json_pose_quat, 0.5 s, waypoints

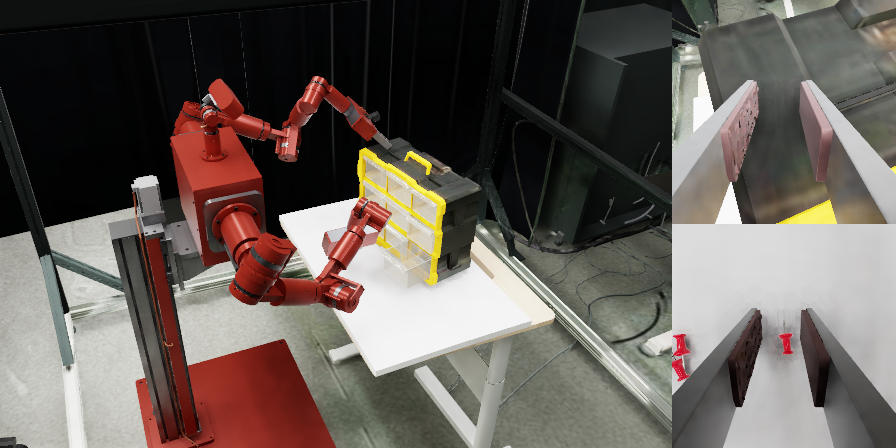R 373 33 19, -1 40 -92, 100 1 0, 23. L 574 176 329, 69 -11 -71, -15 -99 1, 24. Camera -252 -1455 1263, 31 77 -56, 93 -37 0
{"right": {"position": [0.373, 0.033, 0.019], "rotation": [0.144, -0.688, -0.697, -0.141], "gripper": 0.023}, "left": {"position": [0.574, 0.176, 0.329], "rotation": [0.033, 0.923, -0.069, 0.376], "gripper": 0.024}}

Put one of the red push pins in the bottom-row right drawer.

{"right": {"position": [0.375, 0.036, 0.014], "rotation": [0.144, -0.687, -0.698, -0.142], "gripper": 0.001}, "left": {"position": [0.575, 0.175, 0.334], "rotation": [0.034, 0.924, -0.069, 0.374]}}
